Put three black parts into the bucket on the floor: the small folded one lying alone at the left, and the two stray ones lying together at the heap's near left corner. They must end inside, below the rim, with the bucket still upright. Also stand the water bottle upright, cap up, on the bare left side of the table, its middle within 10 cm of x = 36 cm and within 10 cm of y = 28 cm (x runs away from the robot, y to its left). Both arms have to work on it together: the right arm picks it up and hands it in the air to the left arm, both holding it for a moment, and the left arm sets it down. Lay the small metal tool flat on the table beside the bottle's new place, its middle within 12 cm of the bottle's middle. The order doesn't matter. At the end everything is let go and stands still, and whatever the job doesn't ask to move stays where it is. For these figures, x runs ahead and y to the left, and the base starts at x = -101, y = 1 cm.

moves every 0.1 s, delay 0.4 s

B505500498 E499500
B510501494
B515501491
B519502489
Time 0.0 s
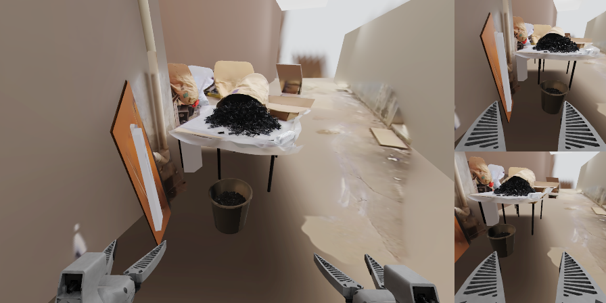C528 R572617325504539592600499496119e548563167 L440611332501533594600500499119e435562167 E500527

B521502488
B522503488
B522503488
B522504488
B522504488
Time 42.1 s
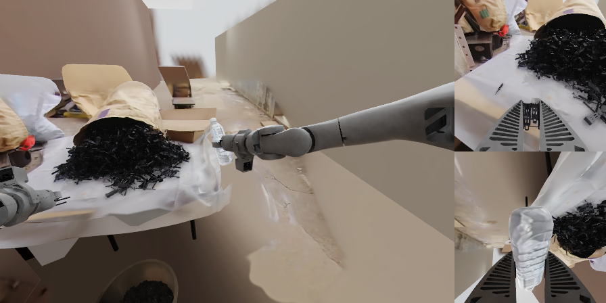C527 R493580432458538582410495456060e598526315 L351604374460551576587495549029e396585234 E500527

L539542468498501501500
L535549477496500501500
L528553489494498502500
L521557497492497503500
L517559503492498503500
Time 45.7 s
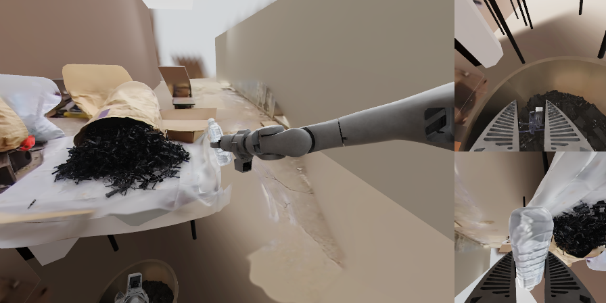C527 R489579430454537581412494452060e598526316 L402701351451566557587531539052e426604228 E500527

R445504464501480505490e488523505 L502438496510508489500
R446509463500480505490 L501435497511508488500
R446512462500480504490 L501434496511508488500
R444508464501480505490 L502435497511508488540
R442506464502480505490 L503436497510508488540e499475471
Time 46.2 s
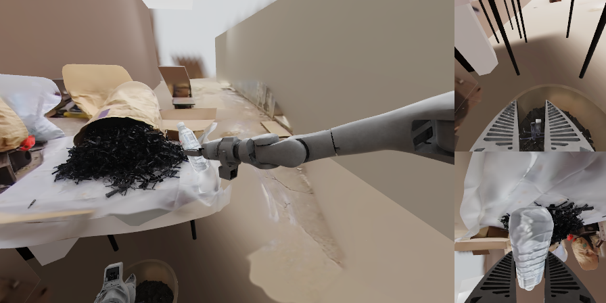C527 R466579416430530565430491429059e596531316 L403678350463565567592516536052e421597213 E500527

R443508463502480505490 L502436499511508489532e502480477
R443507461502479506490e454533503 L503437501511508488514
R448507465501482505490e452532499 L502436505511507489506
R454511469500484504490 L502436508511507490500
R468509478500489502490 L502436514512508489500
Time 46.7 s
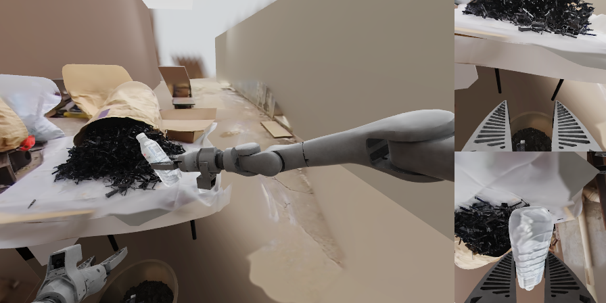C527 R435583396408522532465488407059e582542321 L403640351490553584597485521092e414582195 E500527

R478505485500493501490 L501436518513508488500
R489501491500497501490 L498437523514508487500
R496501496 L497437526515509487500
L496443525514508488500
L496449523513507489500
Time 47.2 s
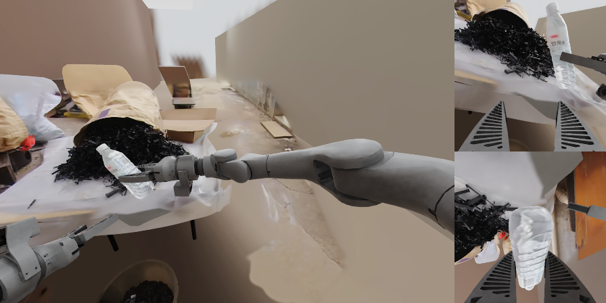C527 R414585383401515506492488401059e561554321 L404606355512534593592462503101e411577193 E500527

L496464516509504493500
L497476510506502496500
L500487505503502498500
L499494502
hold
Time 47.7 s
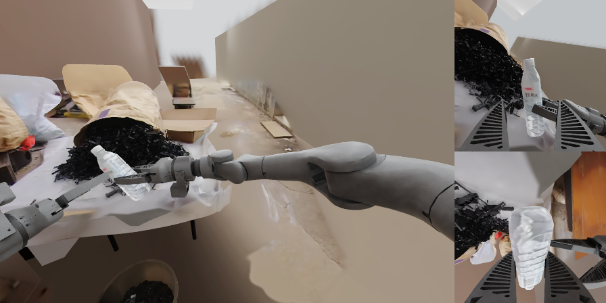C527 R412586381401514505494488401059e559555320 L403578367529508595581444480101e404581205 E500527

hold
hold
L500501503500500498500
L500504508500499496500
L502507519500499494500
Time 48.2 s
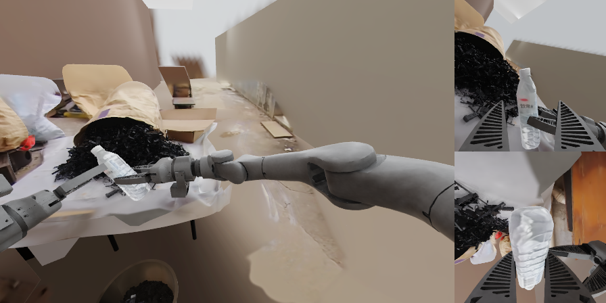C527 R412586381401514505493488401059e559555320 L403574369531504595579443476101e402582208 E500527

L502506527500498493500
L503501531500499496500
L506498532
L505496528
L503496522
L500498514
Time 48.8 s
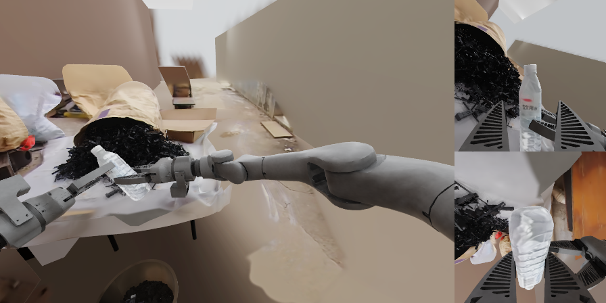C527 R412586381401514505493488401059e559555320 L405577375531503595574437478101e402585213 E500527

L499499508
L498500504500499500493
L498500502500499500493
L498500501500499500486
L498500501500499500486
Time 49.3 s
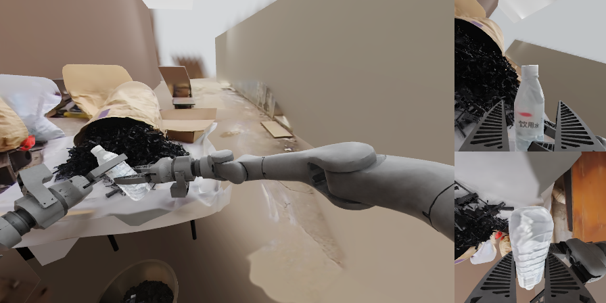C527 R412586381401514505493488401059e559555320 L408577387532502595573436477101e399587224 E500527

L499500500501499500486
L499499500501500500486
L500500500500500501486
L499501500500500501486
L500500500500500500486
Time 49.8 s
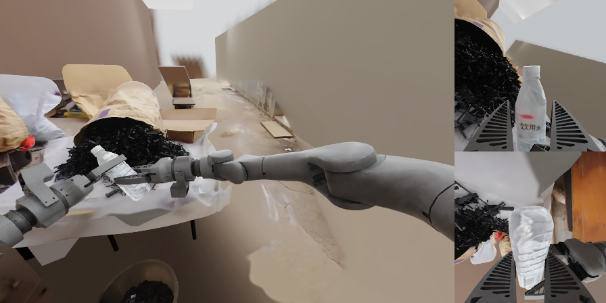C527 R412586381401514505493488401059e559555320 L408577388531502595573436478078e399587225 E500527

L501499499500500500486
L500500499500500500486
L500500500500500500486
L500500500500500500493
L500500500500500500493
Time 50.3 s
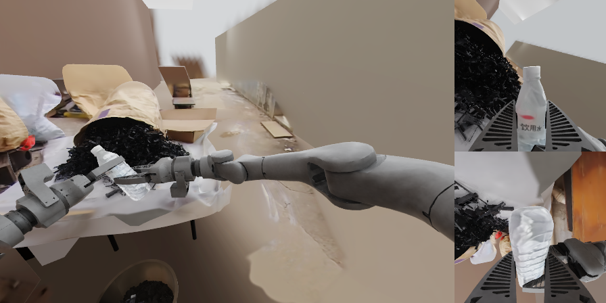C527 R412586381401514505493488401059e559555320 L408577388530502595574436478057e400588225 E500527

L500500500500500500493
hold
hold
hold
hold
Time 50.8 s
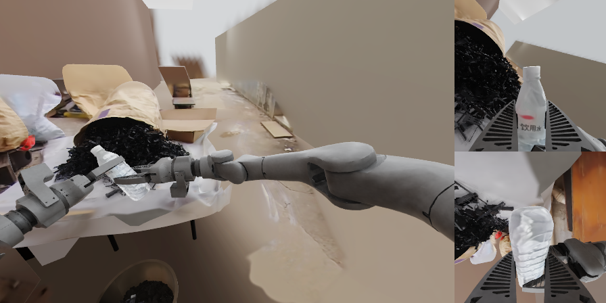C527 R412586381401514505494488401059e559555320 L408577388530502595574436478056e400588225 E500527

hold
hold
hold
R500500500500500500540
R500500500500500500540
R500500500500500500529
R500500500500500500508
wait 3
